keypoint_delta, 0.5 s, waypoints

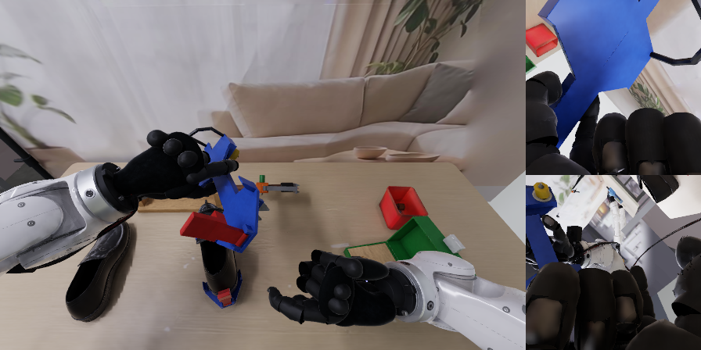R 34 380 111, -79 61 1, 61 79 2, 38, tips -19 -126 203, 2 -175 207, -4 -124 119, -5 -129 104, 21 -117 96. L -72 278 271, 64 72 27, 59 -69 42, 29, tips -19 138 204, 4 168 192, -4 128 108, 4 136 94, 15 128 80. Camera 622, -1 72 70, 100 1 0

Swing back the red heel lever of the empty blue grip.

R476527461528547521555529542t500500500i500500500m500500500r500500500l500500500 L541480505418570477443520502t500500500i500500500l500500500
